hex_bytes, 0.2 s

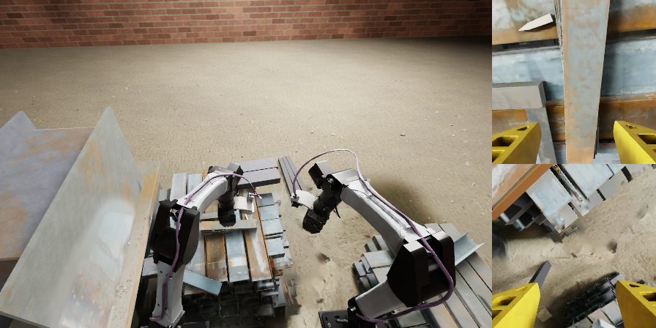R 220 693 407, -18 98 9, 47 1 88, 59. L -74 772 472, 2 100 3, 8 3 -100, 55. Camera 858, -1 71 70, 100 1 0

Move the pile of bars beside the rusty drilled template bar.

8008008008008008006008038048008007F88096DC
